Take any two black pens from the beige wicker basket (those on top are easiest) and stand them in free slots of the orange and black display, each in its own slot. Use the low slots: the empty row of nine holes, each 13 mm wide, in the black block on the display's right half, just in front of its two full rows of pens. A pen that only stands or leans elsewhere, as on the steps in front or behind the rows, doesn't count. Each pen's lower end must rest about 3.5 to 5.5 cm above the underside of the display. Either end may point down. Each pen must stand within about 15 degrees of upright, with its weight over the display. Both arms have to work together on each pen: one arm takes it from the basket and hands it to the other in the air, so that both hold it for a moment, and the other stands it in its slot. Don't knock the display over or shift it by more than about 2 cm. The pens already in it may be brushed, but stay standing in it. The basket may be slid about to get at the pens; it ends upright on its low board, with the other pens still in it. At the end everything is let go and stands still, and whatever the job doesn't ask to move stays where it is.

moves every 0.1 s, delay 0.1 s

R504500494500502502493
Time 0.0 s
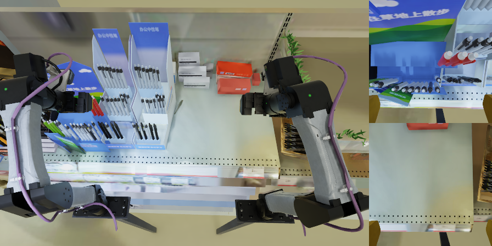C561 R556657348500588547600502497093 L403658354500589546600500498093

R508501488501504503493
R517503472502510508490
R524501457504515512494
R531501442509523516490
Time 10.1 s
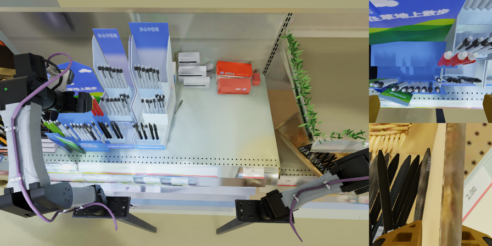C561 R664751320541584535562503422015 L403658354500589546600500498093

R502498502
R502498501
R502498501
R502498500
R502498500
R502498500
R502498500
R502498500
R502498501
R502498500
R502498500
R502498501
R502498501
R502498500
R502498500
R502498501
R501496500506502505500
R501493500512505511500
R500491501517506515500
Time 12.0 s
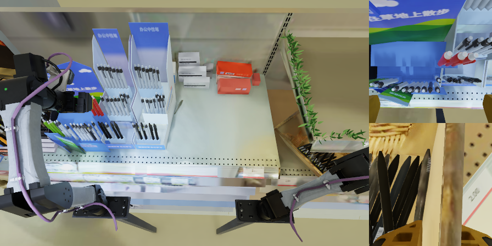C561 R664750321540584538562506422014 L403658354500589546600500498093

R499490500519508519500
R494494499514506518486
R490499499509504516486
R490502496505503512493
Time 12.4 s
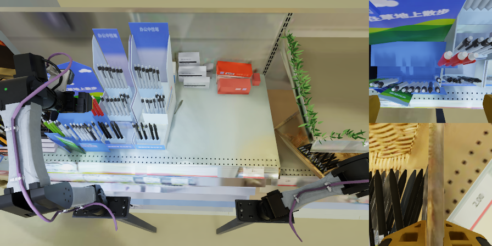C561 R666747321535581547557522421008 L403658354500589546600500498093

R491502494504503510493
R491501488503503509493
R492500483502504509493
R493500475502505508493
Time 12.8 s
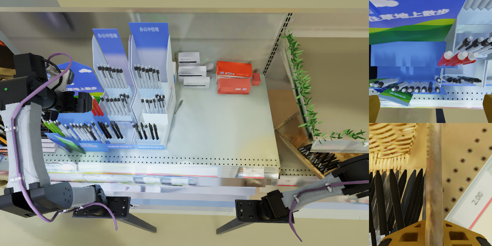C561 R666747319535581548555523420008 L403658354500589546600500498093

R493500470501505507493
R492500466500505507493
R490500465500504507493
R489500466500503507493
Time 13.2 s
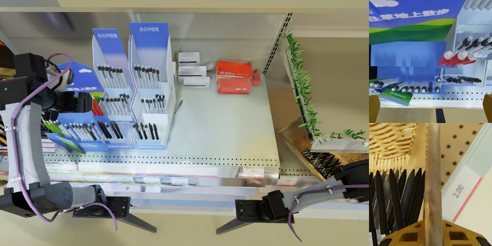C561 R668747311537580547551525417008 L403658354500589546600500498093

R487500466500503507493
R486500469500503507493
R486500472500503507493
R485499478499502507493
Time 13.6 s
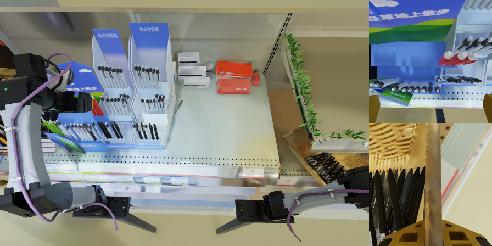C561 R669747303539580546548525416008 L403658354500589546600500498093

R485499482499501507493
R484499487499501507493
R485499490499501507493
R485499492499501507493
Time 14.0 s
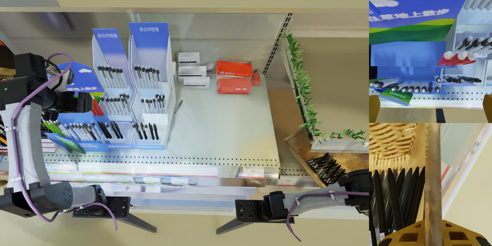C561 R669747300539580546547525416008 L403658354500589546600500498093

R485499492499501507493
R485498492499501507519
R485498492499501507519
R485494490499501506519
R488489492499500503505
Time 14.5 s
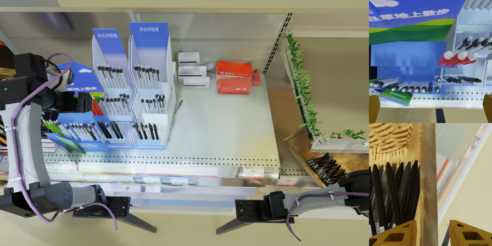C561 R667747298536582545545527415027 L403658354500589546600500498093

R488482491
R486477489
R485475487
R484474488
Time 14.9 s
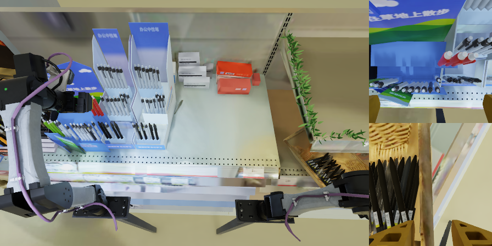C561 R664740294537582543544526414029 L403658354500589546600500498093

R485481493501498503500
R485488497502497504500
R487495502502497504500
R491498504503497503500
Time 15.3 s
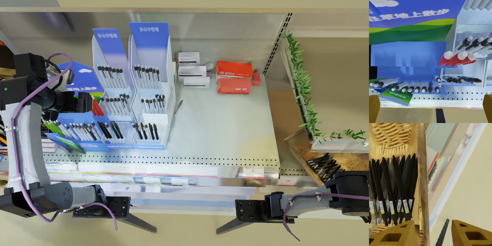C561 R662736290536583543544525414029 L403658354500589546600500498093

R494497505503498502500
R496497505503498501500
R497497505
R498496504
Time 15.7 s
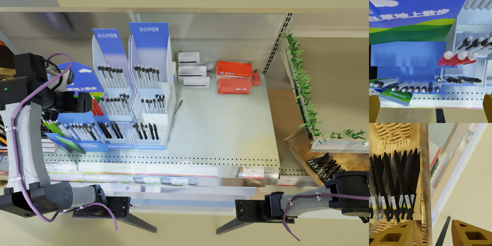C561 R661736291535583544544526414029 L403658354500589546600500498093

R498497504
R499497503
R500498501
hold
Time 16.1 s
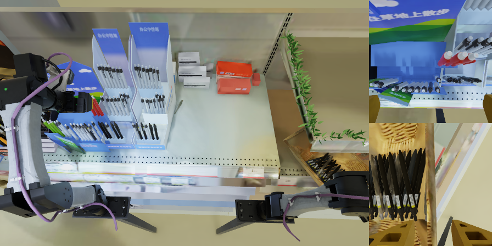C561 R660735291534582545545528415029 L403658354500589546600500498093

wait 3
R505497502499500498500
R509495505498499497500
R518491514497498493500
R527488522497497489500
R538488535495496485492
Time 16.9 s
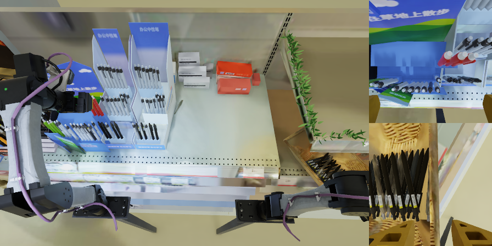C561 R660735294533582547548528417029 L403658354500589546600500498093

R548489542494496481492
R548498547492497479490
R542510549490498479494
R523529541490499484494
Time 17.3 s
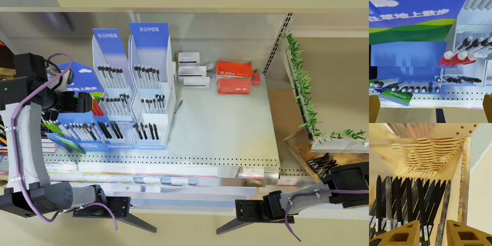C561 R669732310541578546561514422017 L403658354500589546600500498093

R510539534490499487500
R499542522492500493500
R493544517494500499500
R496534511496501500500
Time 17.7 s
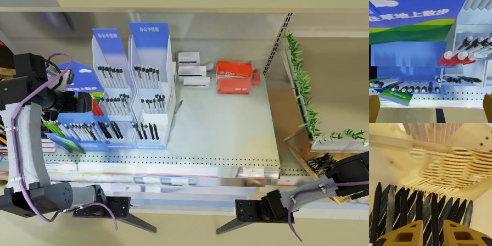C561 R667742320542580543567505426014 L403658354500589546600500498093

R498527508497502500500
R501519504497503499500
R502516502498503499500
R502515501498503499500
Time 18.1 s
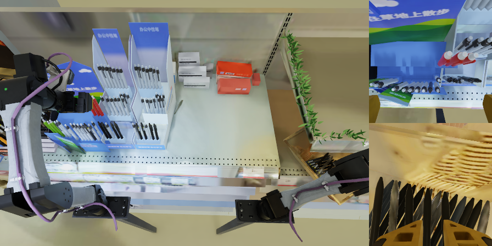C561 R666745322541580543568504427014 L403658354500589546600500498093

R502515500498504499500
R502515500498504499500
R501516500498504500500
R500513500498503500500
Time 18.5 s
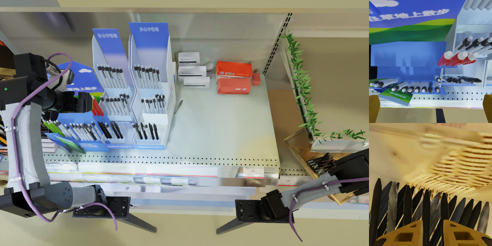C561 R666747322542581542567504426014 L403658354500589546600500498093

R502507500
R504500500
R504498501
R501499501
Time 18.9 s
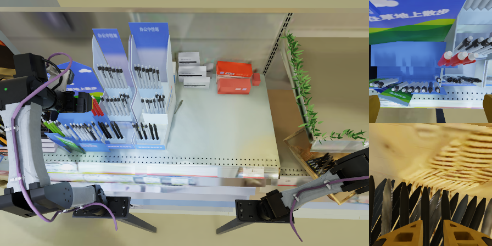C561 R667749322543581540566502425014 L403658354500589546600500498093

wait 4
R497503502500499502500
R495506503
R494508504500500503500
R494508503501500504500
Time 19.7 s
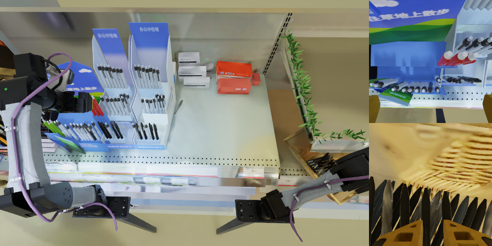C561 R666750323542581540566503425014 L403658354500589546600500498093

R496505502
R497503501
R498501501
R498501501
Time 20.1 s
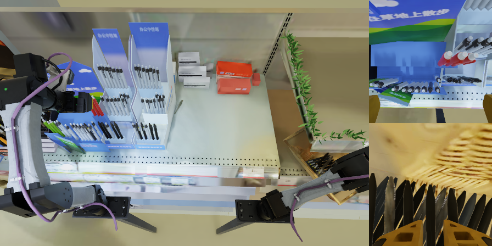C561 R665751323541582540565504424014 L403658354500589546600500498093

R498501501
R498501501
R498501501
R499501501
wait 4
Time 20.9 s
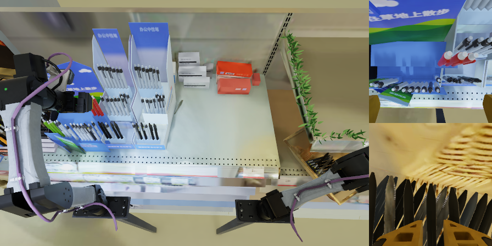C561 R665751324540582540565505425014 L403658354500589546600500498093

hold
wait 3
R500502498499501501500
R500504496
R497509496499501503500
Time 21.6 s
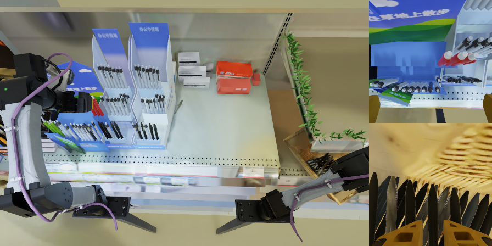C561 R665752324540582541566505425014 L403658354500589546600501498093

R495514495498501504500
R494515495498501504500
R494515495498501504500
R496511496498501503500
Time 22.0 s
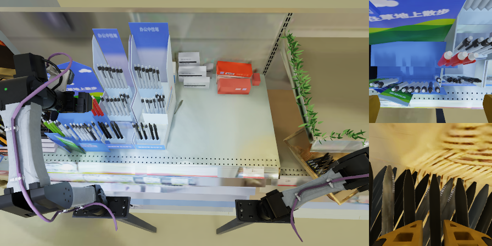C561 R662756323537584539565507425014 L403658354500589546600501498093

R497509496498501503500
R498507496
R498506496
R498507496499501502495
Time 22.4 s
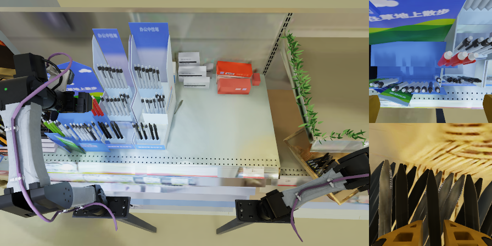C561 R662757323536585539565507425014 L403658354500589546600501498093

R498506496499501502495
R498507496
R497507496
R497507497
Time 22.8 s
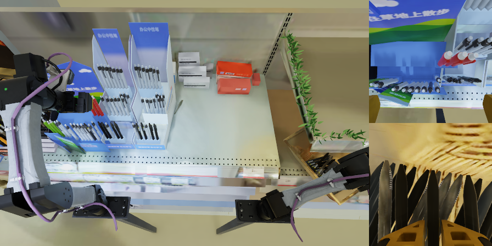C561 R662757323536584540565507425010 L403658354500589546600501498093

R496507497
R498504497499501502490
R499502497499501501490
R500499498499501500492
